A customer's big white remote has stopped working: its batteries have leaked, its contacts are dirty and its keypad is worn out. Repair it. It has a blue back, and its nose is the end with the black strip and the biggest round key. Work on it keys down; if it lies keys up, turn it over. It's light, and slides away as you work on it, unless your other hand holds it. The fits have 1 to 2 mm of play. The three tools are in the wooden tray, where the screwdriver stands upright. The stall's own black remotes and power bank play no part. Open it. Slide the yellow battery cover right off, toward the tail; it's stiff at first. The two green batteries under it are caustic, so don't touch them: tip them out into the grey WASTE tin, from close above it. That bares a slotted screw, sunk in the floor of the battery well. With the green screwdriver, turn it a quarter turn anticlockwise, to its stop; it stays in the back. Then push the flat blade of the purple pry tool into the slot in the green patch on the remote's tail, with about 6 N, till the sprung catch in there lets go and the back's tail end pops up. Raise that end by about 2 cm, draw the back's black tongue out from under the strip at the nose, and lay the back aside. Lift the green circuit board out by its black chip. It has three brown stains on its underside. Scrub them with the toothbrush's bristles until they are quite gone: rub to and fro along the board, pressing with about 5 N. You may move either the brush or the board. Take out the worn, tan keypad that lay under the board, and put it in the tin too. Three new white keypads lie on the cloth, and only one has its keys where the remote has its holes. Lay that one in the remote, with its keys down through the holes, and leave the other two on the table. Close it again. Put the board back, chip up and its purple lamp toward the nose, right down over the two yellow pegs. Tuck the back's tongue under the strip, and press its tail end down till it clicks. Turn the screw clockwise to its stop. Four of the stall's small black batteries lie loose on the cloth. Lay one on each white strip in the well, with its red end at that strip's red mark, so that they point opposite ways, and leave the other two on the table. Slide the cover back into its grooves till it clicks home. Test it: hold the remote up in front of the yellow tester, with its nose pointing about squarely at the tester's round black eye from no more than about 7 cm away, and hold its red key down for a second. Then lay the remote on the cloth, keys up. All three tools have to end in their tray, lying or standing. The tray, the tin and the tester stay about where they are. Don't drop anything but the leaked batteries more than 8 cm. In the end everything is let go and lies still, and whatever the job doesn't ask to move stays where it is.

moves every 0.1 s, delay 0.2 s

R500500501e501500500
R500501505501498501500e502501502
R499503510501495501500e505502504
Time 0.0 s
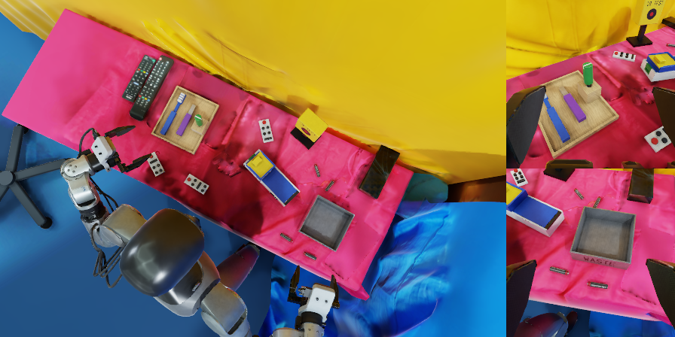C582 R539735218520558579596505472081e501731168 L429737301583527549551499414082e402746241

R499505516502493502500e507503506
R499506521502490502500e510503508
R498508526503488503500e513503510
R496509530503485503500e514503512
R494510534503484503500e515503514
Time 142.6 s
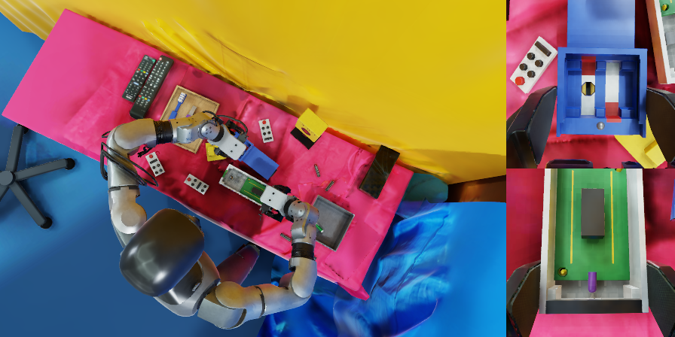C582 R511782266445578529548501588066e526726211 L490769302549586486440522423064e427709295

L501506504
L501506503501501499490
L501507503
L500507503501502499490
L501506503
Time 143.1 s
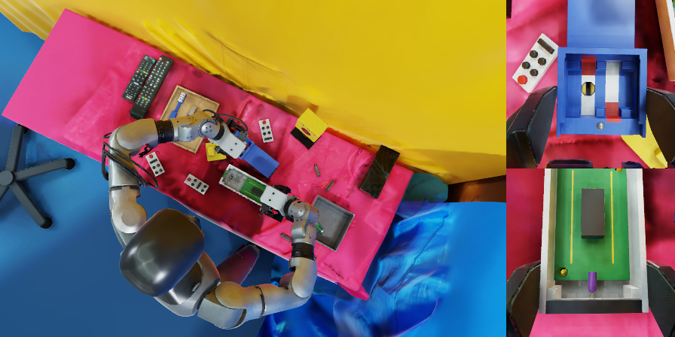C582 R511782266445578529548501588066e526726211 L490771304550586486439524424064e428710295

L500506503
L500505502500501499490
L500506502
L500506502
L501505502
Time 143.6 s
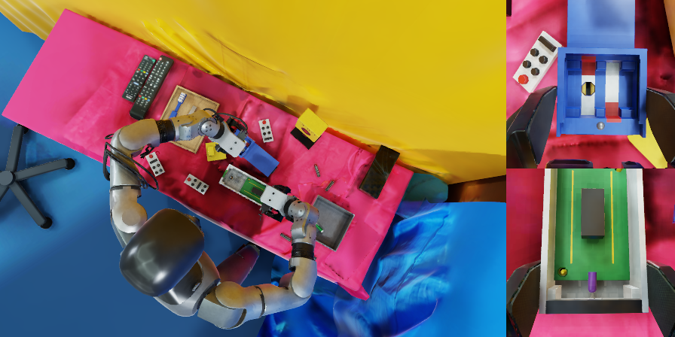C582 R511782266445578529548501588066e526726211 L490773306551585487438525425064e428712295

L500503501
hold
L499502499
hold
hold
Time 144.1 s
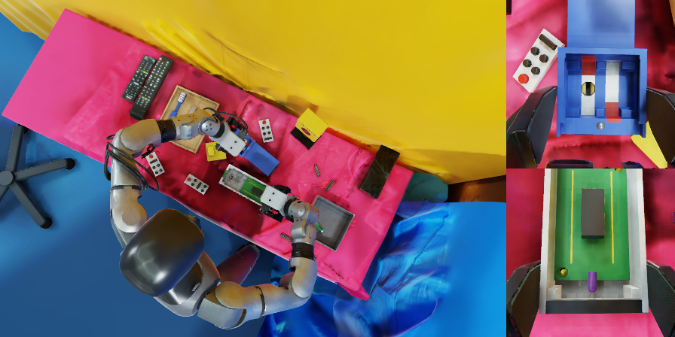C582 R511782266445578529548501588066e526726211 L491774306551585486438525426064e429713294

L499502499
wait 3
L500503500
L500505500
L500506500
L500506500
L501505500
L501505500
L501506501
L500504501
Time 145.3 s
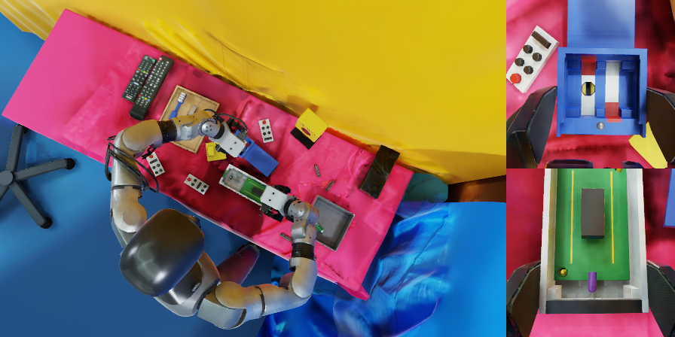C582 R511782266445578529548501588066e526726211 L490776306551585486438525426064e429714294

L501504500
L500504500
L500503500
hold
hold
